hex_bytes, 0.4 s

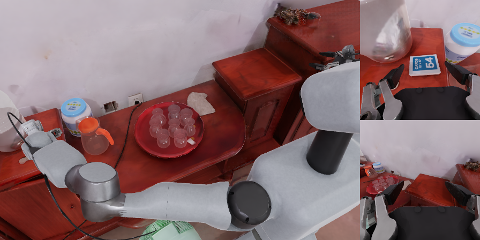R 575 651 901, -70 27 66, 68 -3 73, 100. L -589 879 647, -44 69 58, 80 1 60, 99. Camera 1053, 0 76 65, 100 0 0

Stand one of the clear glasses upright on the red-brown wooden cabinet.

80080080080080080000075AAF54D875B81888F033
